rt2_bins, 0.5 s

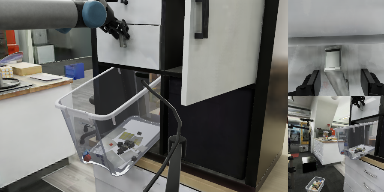R 769 24 476, 76 -1 -65, -1 -100 0, 46. Camera -113 -741 570, 77 57 -28, 59 -80 0

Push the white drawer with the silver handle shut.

0 129 127 128 128 128 128 116
